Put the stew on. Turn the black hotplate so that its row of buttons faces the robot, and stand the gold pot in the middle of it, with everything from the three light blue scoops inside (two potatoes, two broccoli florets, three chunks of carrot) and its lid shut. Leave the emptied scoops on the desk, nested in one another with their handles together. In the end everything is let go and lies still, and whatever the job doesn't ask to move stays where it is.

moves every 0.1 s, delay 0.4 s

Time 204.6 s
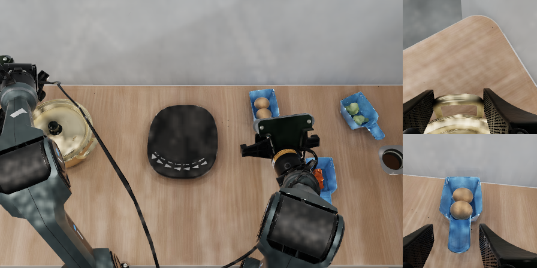C564 R538729368490557582599499513047 L396728374463591520549500587053

L500488501
L500488501
L500488501
L500490501
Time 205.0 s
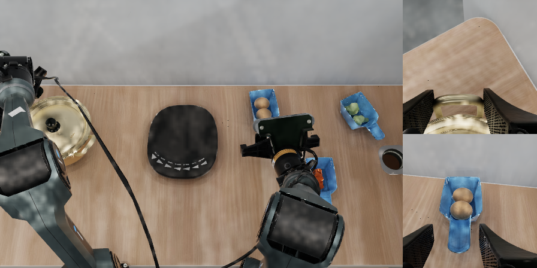C564 R538729368490557582599499513047 L396724374464591519548501588053

L500494501
L501497501
L501499500
hold
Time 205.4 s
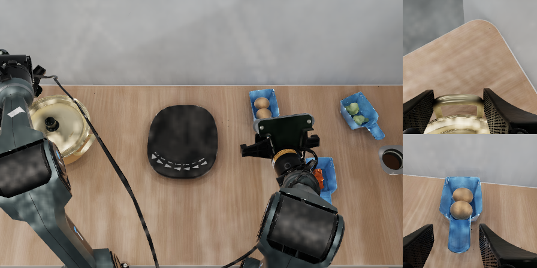C564 R538729368490557582599499513047 L396722374463591519548501588053

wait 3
L515500505500503499490
L529498509500506498490
L530498509500506498490
L535499508500506498490
L537499507500506499490
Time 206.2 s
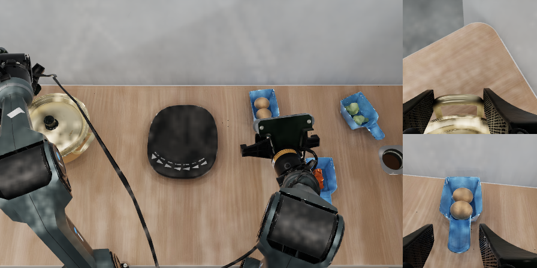C564 R538729368490557582599499513047 L396721374463591520548500588053

L542499507499507499490
L544498507499507499490
L543498507499507499490
L543498506499507499490
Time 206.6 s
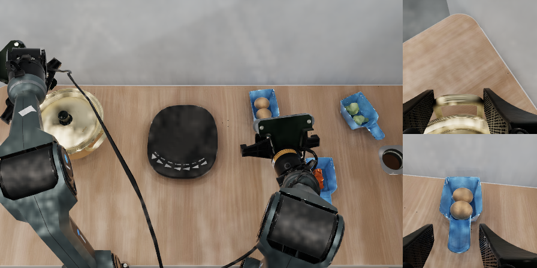C564 R538729368490557582599499513047 L408719378467591524556499583053

L543498506499507499490
L544498505499507500490
L544498506500507500490
L544498506500508500490
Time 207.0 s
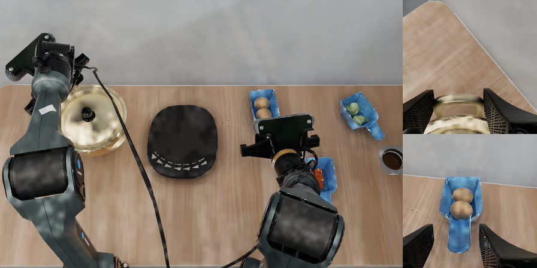C564 R538729368490557582599499513047 L420717381469591527563499578053

L542498506501508500490
L542499506501508500490
L542499505500508500490
L542498504500509500490
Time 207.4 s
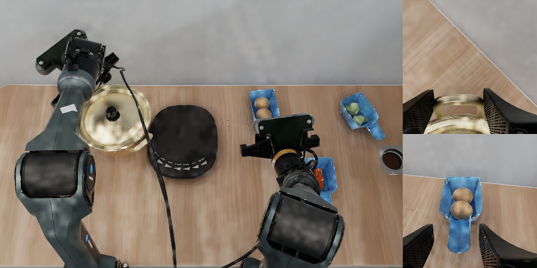C564 R538729368490557582599499513047 L435717383472592529571499571053

L543499503500509500490
L543501502499510500490
L544501501499510500490
L541501501499509500490
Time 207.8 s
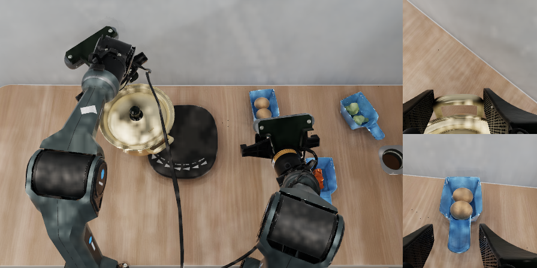C564 R538729368490557582599499513047 L450715385476591533578498562053

L540504500498509500490
L539506500498510500490
L529515500498507501490
L519521500498505501490
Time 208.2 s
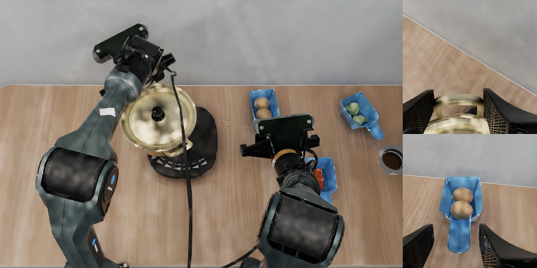C564 R538729368490557582599499513047 L464713385480591537585498552053

L508523501
L502522502
L500518502
L500515502
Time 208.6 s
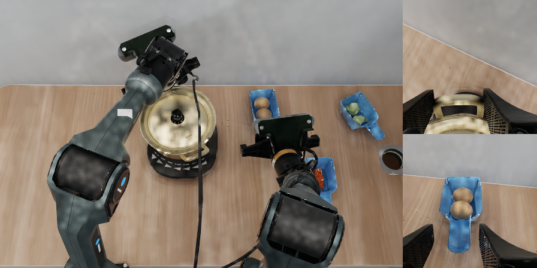C564 R538729368490557582599499513047 L476715384484592537590498543053

L499511502
L499509502
L499508503501499501514
L499508503
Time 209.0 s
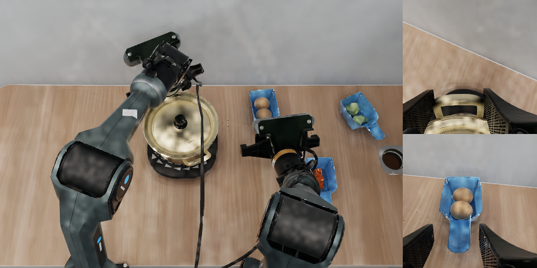C564 R538729368490557582599499513047 L477718384485592536591498542053

L499507502500500501523
L499508501499500501514
L499507500499500501506
L499504500
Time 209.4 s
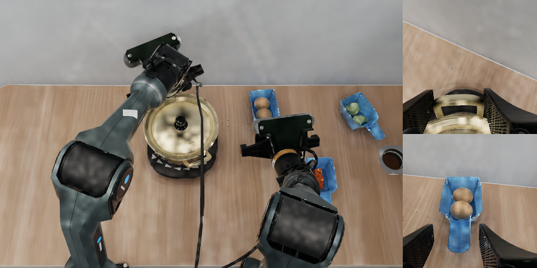C564 R538729368490557582599499513047 L477719384485592537591498542059

L501490497
L502478495
L509468480502506500490
L516461467504512500490
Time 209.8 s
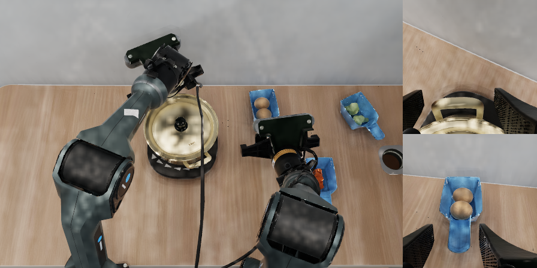C564 R538729368490557582599499513047 L477721385484592537591498542077

L520470460504516501482
L519483462503516502486
L515492468502514502494
L509494481502510501500
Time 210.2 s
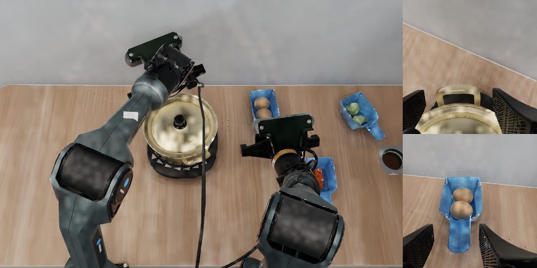C564 R538729368490557582599499513047 L479715382485591539592498540071

L507495486502509501494
L505496487502508501494
L505497486501508501500
L505497488501507501500
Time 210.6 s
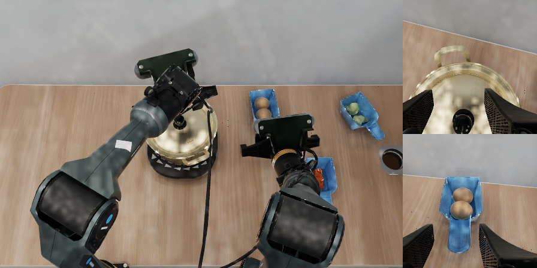C564 R538729368490557582599499513047 L484711370490590543597499525056

L504497490501506501500
L504497491502505501500
L503497492502505501500
L503497492502505500500
